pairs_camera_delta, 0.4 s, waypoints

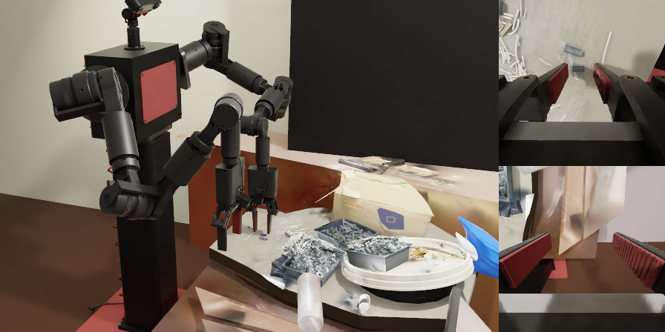R -50 193 1495, -2 93 36, -35 33 -88, 86. L 43 211 1997, 0 94 35, -95 -11 28, 40. Camera 912, 0 -94 -34

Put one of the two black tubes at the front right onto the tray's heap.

R: position x=+0 y=+0 z=+0 | L: position x=+4 y=+2 z=+1 rotation rx=-0.1 ry=-0.1 rz=+0.0 grip=+2
